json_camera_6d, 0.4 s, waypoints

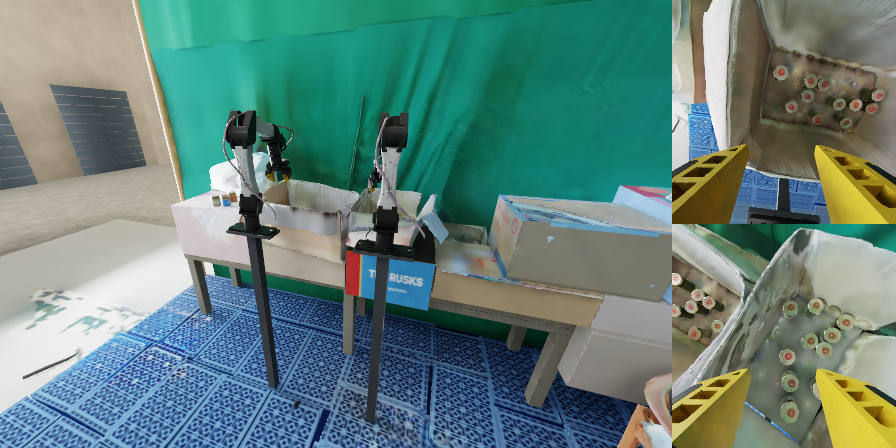R 213 -171 1249, -13 57 81, 98 -5 20, 64. L -288 -227 1312, 5 79 61, 98 7 -17, 64. Camera 767, 0 -92 -38
{"right": {"position": [0.213, -0.171, 1.249], "rotation": [-0.156, -0.820, 0.551, 0.979, -0.053, 0.197], "gripper": 0.064}, "left": {"position": [-0.288, -0.227, 1.312], "rotation": [0.179, -0.612, 0.770, 0.983, 0.072, -0.172], "gripper": 0.064}}

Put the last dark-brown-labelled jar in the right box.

{"right": {"position": [0.214, -0.188, 1.245], "rotation": [-0.150, -0.832, 0.534, 0.983, -0.065, 0.174], "gripper": 0.064}, "left": {"position": [-0.288, -0.227, 1.312], "rotation": [0.179, -0.611, 0.771, 0.983, 0.072, -0.172], "gripper": 0.064}}
